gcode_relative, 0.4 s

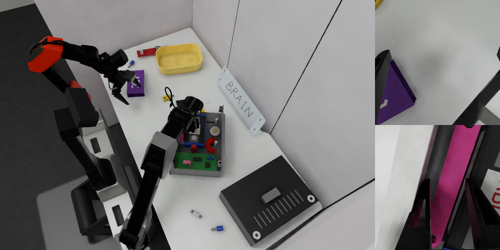R 357 -19 103, 6 46 -89, 97 -23 -6, 30. L 221 233 130, 39 -47 -79, -76 -65 1, 103. Camera 107 -571 1157, 23 45 -86, 90 -45 0

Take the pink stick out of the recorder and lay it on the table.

T1 G91 G1 X1.5 Y-0.4 Z-5.9 A0.0 B0.0 C-0.5 S28.9
T2 G91 G1 X0.0 Y0.0 Z0.0 A0.0 B0.0 C0.0 S103.0
